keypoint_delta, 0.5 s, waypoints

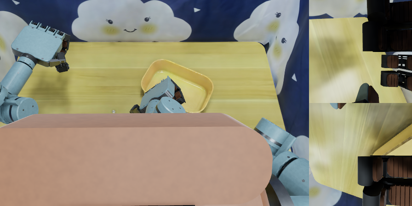R 53 782 339, 54 71 -46, -38 -29 -88, 142, tips -77 -43 123, -124 -202 93, -99 -215 89, -14 -81 61, 5 -92 52. L -292 679 497, -15 99 2, -10 -4 99, 21, tips -72 82 101, -70 109 105, -48 122 106, -12 82 60, 8 91 52. Camera 846, 1 90 44, 100 -1 0

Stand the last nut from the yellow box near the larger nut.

R525488516469529465452481482t500499500i500501501m500501501r500500500l500500501 L500500499501501505501501496t501501499i501499499m500499500r500501501l500500501
